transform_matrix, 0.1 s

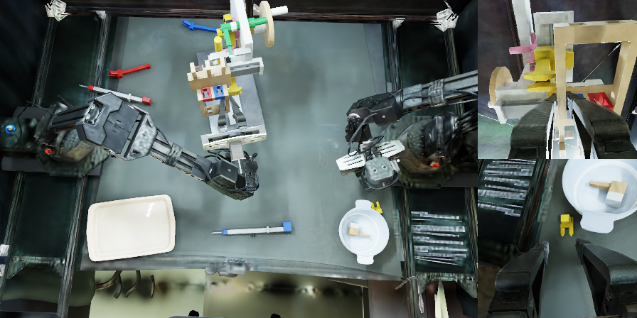R -111 -334 78, -61 -40 -68, -29 91 -28, 29. L 70 43 166, 97 23 0, -23 97 0, 9. Camera -303 -5 972, 27 2 -96, 4 -100 -1
right matrix: -0.733 -0.292 -0.614 -0.111 -0.026 0.915 -0.403 -0.334 0.680 -0.280 -0.678 0.078; gripper: 0.029
left matrix: 0.001 -0.225 0.974 0.070 0.003 0.974 0.225 0.043 -1.000 0.002 0.002 0.166; gripper: 0.009

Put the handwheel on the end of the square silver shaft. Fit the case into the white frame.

right matrix: -0.733 -0.291 -0.615 -0.111 -0.027 0.915 -0.402 -0.334 0.680 -0.278 -0.678 0.078; gripper: 0.030
left matrix: -0.004 -0.227 0.974 0.075 -0.002 0.974 0.227 0.024 -1.000 -0.001 -0.004 0.166; gripper: 0.000
